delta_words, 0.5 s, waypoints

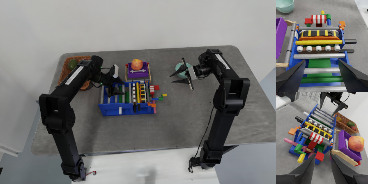R 174 656 533, -90 44 -5, -26 -44 86, 28. L -92 689 498, 74 68 3, 4 0 -100, 61. Camera 865, -1 82 57, 100 1 0

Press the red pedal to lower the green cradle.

R left 28 down 40 tipaway 14 ccw 9 tipright 17 open 1 L right 0 tipaway 0 close 1
